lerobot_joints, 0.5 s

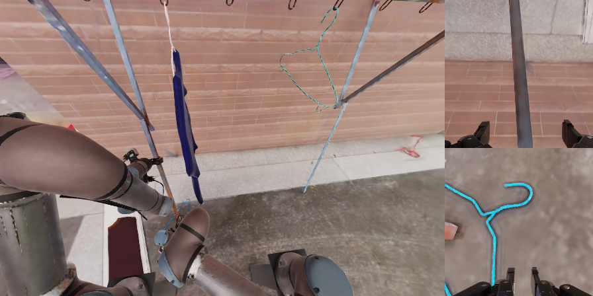R joints 146 10 65 -165 -98 -56, 270 268 71, 11 -6 -99, -92 -39 -8, 22. L joints 71 -54 136 -219 -74 -13, 599 322 646, 77 3 -64, -4 100 0, 88. Camera 67 6 1356, 63 -12 -77, -12 -99 5
{"right_j1.pos": 145.9, "right_j2.pos": 10.0, "right_j3.pos": 64.6, "right_j4.pos": -164.7, "right_j5.pos": -97.8, "right_j6.pos": -56.3, "right_grip.pos": 25, "left_j1.pos": 71.4, "left_j2.pos": -54.1, "left_j3.pos": 135.8, "left_j4.pos": -219.1, "left_j5.pos": -74.2, "left_j6.pos": -13.4, "left_grip.pos": 100}

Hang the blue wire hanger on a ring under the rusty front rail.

{"right_j1.pos": 143.7, "right_j2.pos": 12.3, "right_j3.pos": 60.9, "right_j4.pos": -163.2, "right_j5.pos": -94.5, "right_j6.pos": -59.7, "right_grip.pos": 26, "left_j1.pos": 71.4, "left_j2.pos": -54.1, "left_j3.pos": 135.8, "left_j4.pos": -219.1, "left_j5.pos": -74.2, "left_j6.pos": -13.4, "left_grip.pos": 100}
